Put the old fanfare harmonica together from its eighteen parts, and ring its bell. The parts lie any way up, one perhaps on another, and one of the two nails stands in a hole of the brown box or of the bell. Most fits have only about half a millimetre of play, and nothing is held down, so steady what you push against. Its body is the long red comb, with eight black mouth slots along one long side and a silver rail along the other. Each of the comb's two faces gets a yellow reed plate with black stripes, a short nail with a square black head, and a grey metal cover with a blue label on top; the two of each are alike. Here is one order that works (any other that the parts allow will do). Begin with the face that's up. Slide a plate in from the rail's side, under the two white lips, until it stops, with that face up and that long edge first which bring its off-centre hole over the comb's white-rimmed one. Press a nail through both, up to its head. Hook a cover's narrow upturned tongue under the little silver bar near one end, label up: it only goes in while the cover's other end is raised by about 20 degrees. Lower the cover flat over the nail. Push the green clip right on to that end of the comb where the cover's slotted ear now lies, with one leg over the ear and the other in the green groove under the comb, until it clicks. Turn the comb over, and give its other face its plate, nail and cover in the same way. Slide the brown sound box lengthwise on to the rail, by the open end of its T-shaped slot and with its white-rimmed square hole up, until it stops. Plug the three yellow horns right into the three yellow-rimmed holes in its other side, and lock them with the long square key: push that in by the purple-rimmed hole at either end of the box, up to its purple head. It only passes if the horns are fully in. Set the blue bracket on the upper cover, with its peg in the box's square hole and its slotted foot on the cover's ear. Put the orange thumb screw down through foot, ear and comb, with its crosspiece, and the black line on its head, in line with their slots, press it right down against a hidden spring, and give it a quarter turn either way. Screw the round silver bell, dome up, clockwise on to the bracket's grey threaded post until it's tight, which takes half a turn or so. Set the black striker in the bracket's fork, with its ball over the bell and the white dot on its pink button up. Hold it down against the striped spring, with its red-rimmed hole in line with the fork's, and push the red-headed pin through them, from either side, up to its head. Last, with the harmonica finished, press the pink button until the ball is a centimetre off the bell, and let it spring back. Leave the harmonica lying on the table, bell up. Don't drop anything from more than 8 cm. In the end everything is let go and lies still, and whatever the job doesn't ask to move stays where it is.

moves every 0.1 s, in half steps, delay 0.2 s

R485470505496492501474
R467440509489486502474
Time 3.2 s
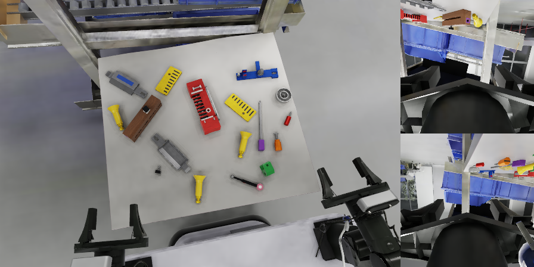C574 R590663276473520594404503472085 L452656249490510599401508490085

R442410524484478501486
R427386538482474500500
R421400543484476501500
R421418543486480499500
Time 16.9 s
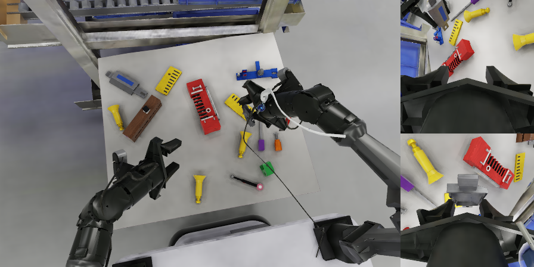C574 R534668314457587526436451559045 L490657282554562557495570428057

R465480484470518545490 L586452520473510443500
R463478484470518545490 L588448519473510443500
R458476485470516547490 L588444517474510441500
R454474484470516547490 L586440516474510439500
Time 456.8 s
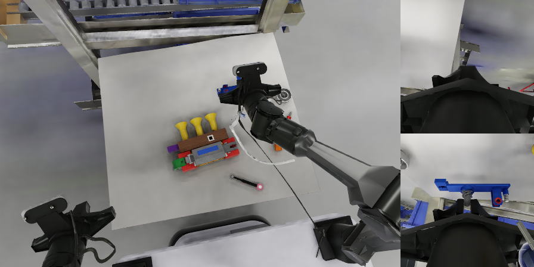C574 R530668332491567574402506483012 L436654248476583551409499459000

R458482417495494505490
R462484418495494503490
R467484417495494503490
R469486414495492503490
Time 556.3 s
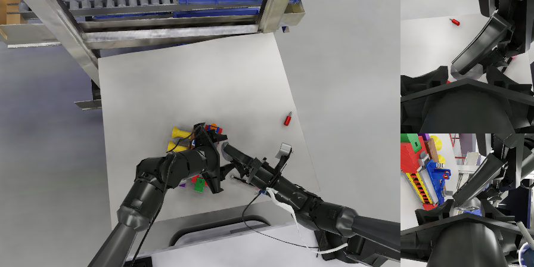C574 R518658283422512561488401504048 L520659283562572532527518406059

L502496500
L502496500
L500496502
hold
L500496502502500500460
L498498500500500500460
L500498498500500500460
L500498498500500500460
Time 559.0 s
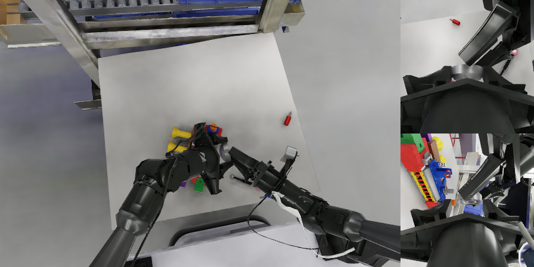C574 R523656280422511561488401504057 L518656282558573536521529407047

R559520539510508453500 L470500508533518536490
R559522541511506449500 L469500512533518536490
R555516540511504449500 L468500514533518536490
R556512536511500447500 L470498516533518536490
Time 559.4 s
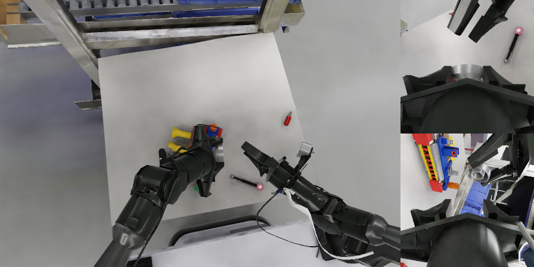C574 R532657286429523566469405500057 L514656282549576542504546411047

R558510533509500447500 L472498518535518536490
R564510528509498447500 L473498523535520538490
R568512525507498448500 L474496525537522539490
R573510522503498447500 L476494526537522539490
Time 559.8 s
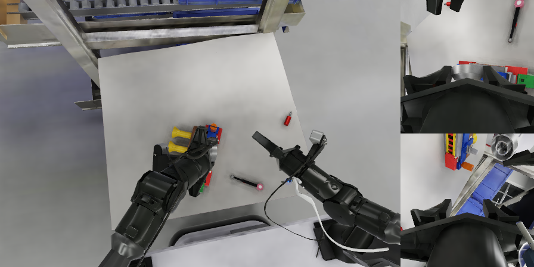C574 R542657293438536569445417494057 L509656282540578548485557419047

R578510519501498447500 L476492526537524539490
R581510511499496447500 L480492528536524540490
R587510504497496448500 L482490529536526540490
R589510496495496448500 L485490530534526540490
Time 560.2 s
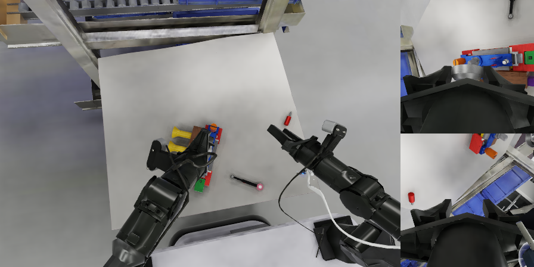C574 R554656297449549571425434491057 L505656284531577555465563431047

R590510491492496449500 L488488528534528540490
R562512489491498467500 L495488525527522528490
R563512483489496467500 L497488524527522528490
R571512476485498464500 L497488524528524531490
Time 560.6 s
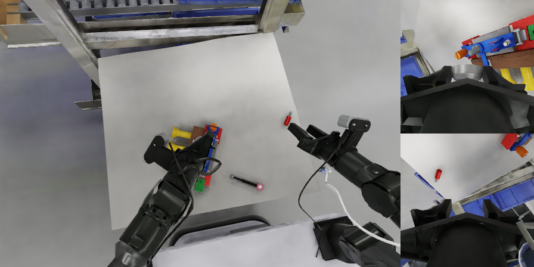C574 R568655298462559571411456489057 L503656286524575561446563444047

R558512478486498470500 L499490522525522528490
R562514470482498470500 L501490523527524528490
R569514464480498467500 L504490521526526530490
R563514464482498470500 L504490519525524528490
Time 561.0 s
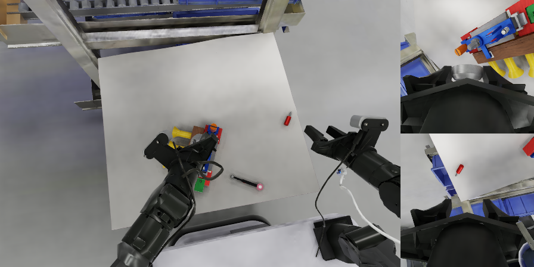C574 R578654296472566570405471490057 L502656287521573565435560453047

R562514458478498469500 L506490520524526530490
R568514451476498468500 L508492520526526532490
R561514452475498472500 L508492520524526530490
R556514447472498476500 L510494521523528534490
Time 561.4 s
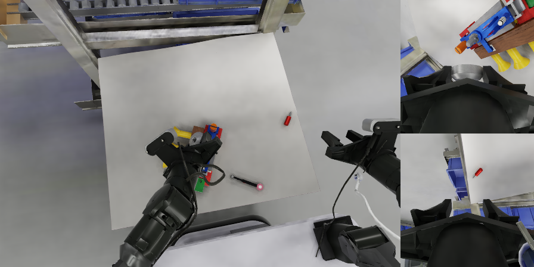C574 R589653292484573566401487491057 L501656288519570569424554465047

R551516445472498478500 L512498519523530536490
R536518455475500484500 L513500517520526531490
R517520467479500491500 L515506517520530533490
R503522478484500499500 L517508518521532537490
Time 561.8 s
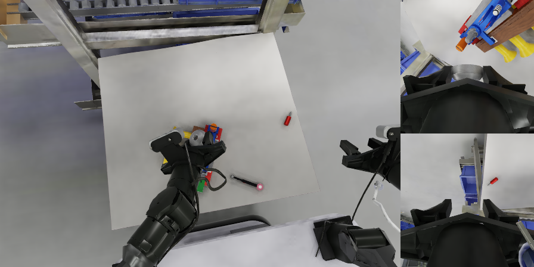C574 R599651286495579562400500491057 L502655290517566573414546478047

R498522481485500501500 L521514515521538543490
R497524483485500503500 L524516513523540546490
R497524483483500503500 L524520511521540547490
R497522487485500503500 L524522511519538545490
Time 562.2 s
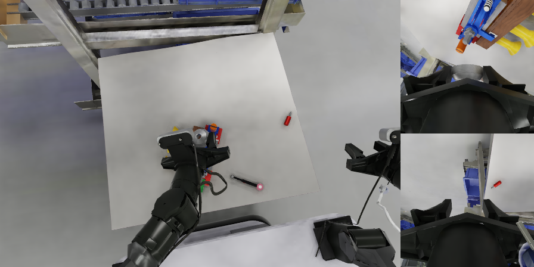C574 R600651285496579561400502491057 L504657291518564575406533494047

R494516491489500502500 L518518510515530536490
R495508495 L515516507512524529490
R496506499 L513516507511520525490
R498504500 L513518507509520524490
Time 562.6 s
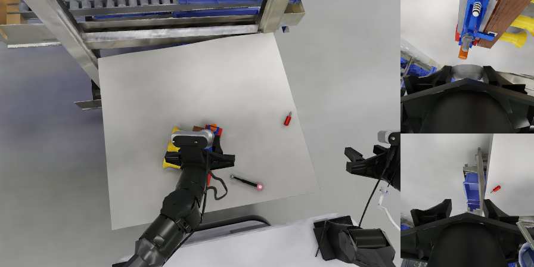C574 R600653283496582558400502491057 L506660291519562576402518509047

L511520506509520524490
L511520506507518524490
L507516506508516522490
L505510505506512518490
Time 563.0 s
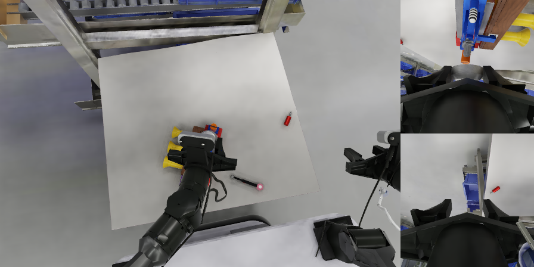C574 R599653283496582557400501491057 L508663291520562576402511517047

L501506506505510515490
L501504506505508513490
L501504506505506513490
L499504506504504511490
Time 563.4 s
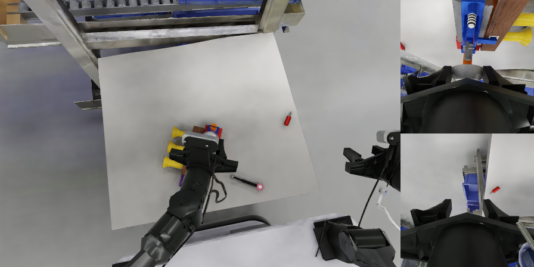C574 R599653283496582557400501491057 L509663291521562576402508521047

L499502506504504509490
L497498505503502507490
L497498505
L495498503
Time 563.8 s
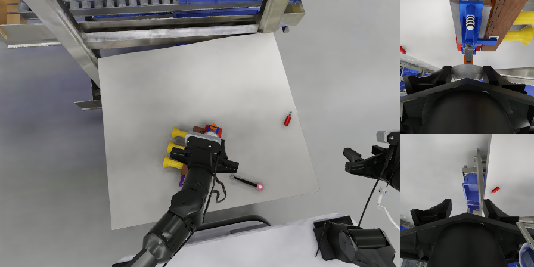C574 R599653283496582557400501491057 L509664291521562576403504523047

L497496503
L497496503
L500496502
L500496502
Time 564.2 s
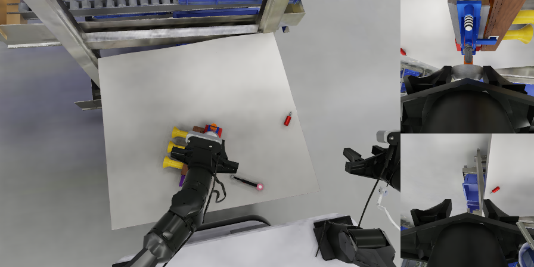C574 R599653283496582557400501491057 L509664291520562576403503524047

L500496502
hold
hold
hold
hold
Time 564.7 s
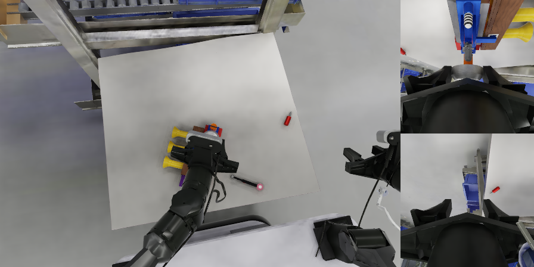C574 R599653283496582557400501491057 L509664292520562576403502524047

L498506500502498498490
L498510500507498497490
L496514499506498499490
L497520497506500501490
L499524494506502501490
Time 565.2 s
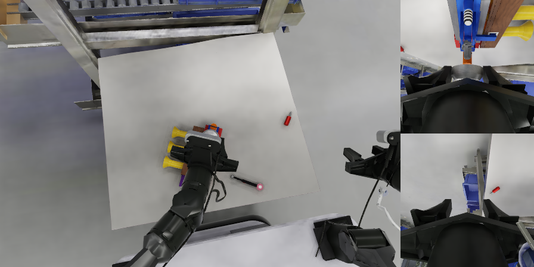C574 R599653283496582557400501491057 L509664293520559578402504522047

L499520494
L499516494
L497512495
L493512496
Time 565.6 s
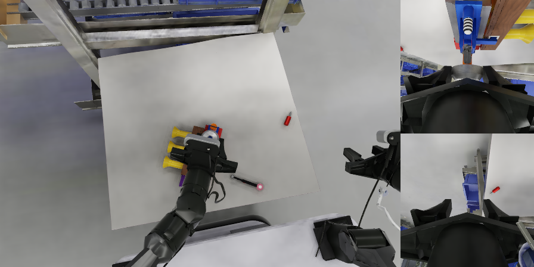C574 R599653283496582557400501491057 L509665292522556580403504523047

L493512496
L491512496
L493510496
L494504499
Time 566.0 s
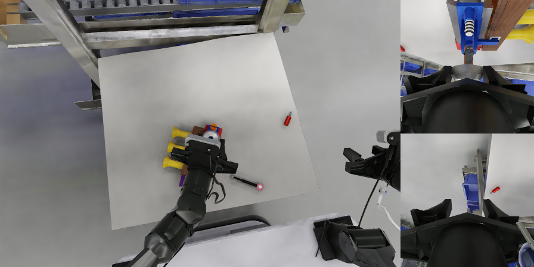C574 R599653283496582557400501491057 L509666292522557579403504524047

L494500501
L493500503
L496500501
hold
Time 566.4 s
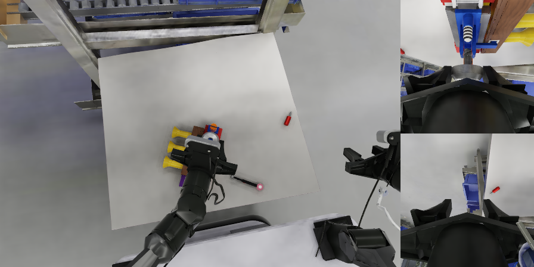C574 R599653283496582557400501491057 L509667292521557579403503524047

hold
hold
hold
L500502500
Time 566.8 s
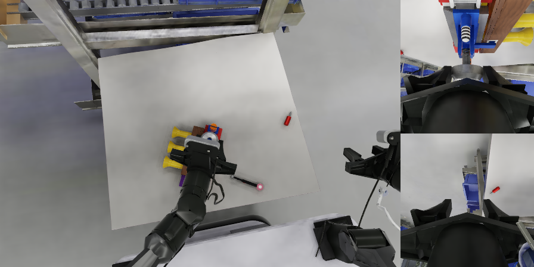C574 R599653283496582557400501491057 L508667292521557579403502523047

L500506500
L500512500
L500514500
L502516500
L502516502
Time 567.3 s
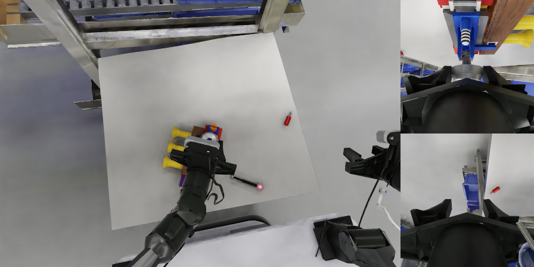C574 R599653283496582557400501491057 L508668291521557579403502523047

L500514502
L500514502
L500514502
L500508502
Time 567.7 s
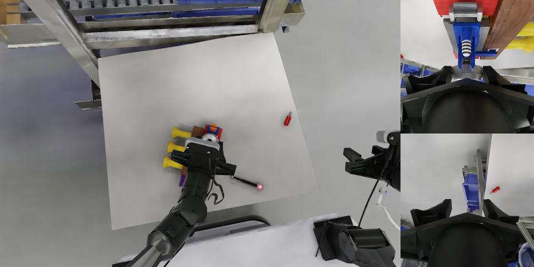C574 R599653283496582557400501491057 L509671291521558579403503523047

hold
hold
hold
L500502500500500502514
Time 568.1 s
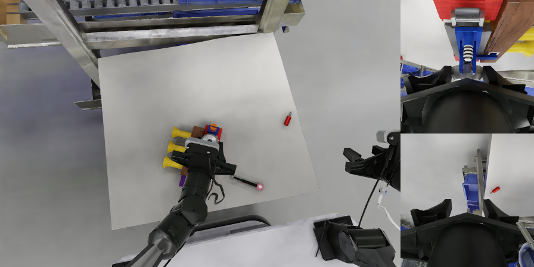C574 R599653283496582557400501491057 L509671291521558579403504523047

L501500496498500502508
L502498498489488502506
L504498501479474502500
L503496503472462498500
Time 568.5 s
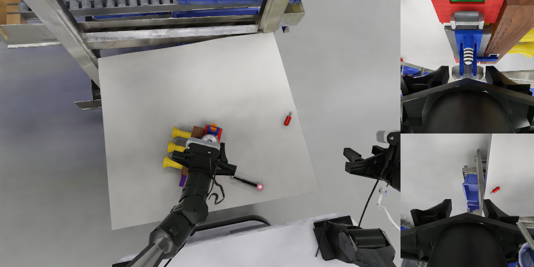C574 R599653283496582557400501491057 L509672291519559578403501523055

L502498498468458495500
L505498495467460493500
L509498496467462491500
L511498498473468490500
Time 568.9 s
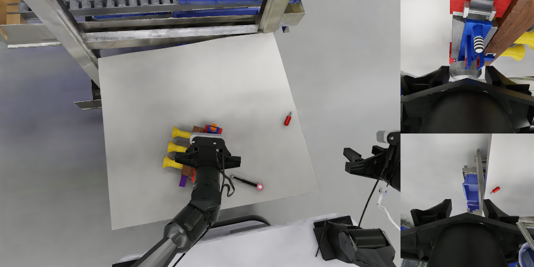C574 R599653283496582557400501491057 L508672292500570571400500499055

L508496500480476490500
L508496502484480488500
L507496504486482489500
L507494504483476486500
